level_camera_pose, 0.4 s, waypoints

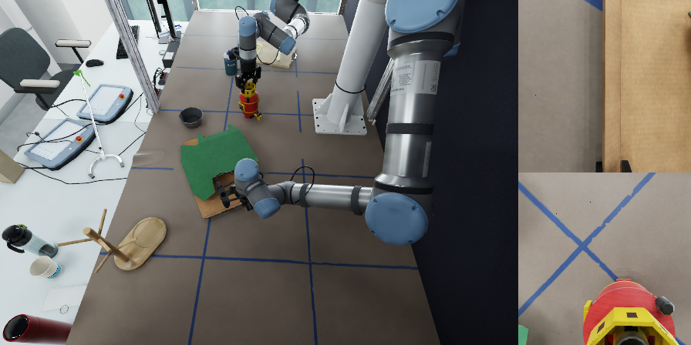R -43 835 1091, 0 100 -3, 75 2 67, 71. L -56 986 541, -7 98 16, -43 -18 89, 20. Camera 1008, 1 82 57, 100 -1 0
R489709523500600497575502567071 L486747385493598516457482589020

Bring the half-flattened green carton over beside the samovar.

R489709523500600497575503567031 L485745386492598516458482589000
